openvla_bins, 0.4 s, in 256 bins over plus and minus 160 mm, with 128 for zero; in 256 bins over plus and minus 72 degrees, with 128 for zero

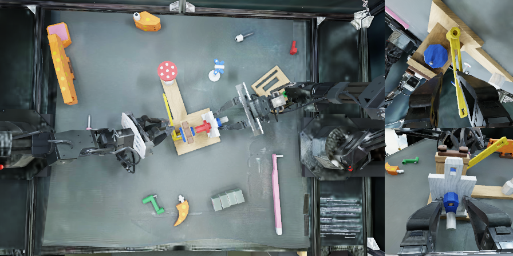R 76 -21 777, -91 36 19, -37 -93 -4, 32. L -65 -6 754, 82 -16 55, -53 -59 61, 20. Camera 846, 6 -5 -100

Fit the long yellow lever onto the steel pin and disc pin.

139 125 125 128 128 128 131 129 130 127 131 124 131 77
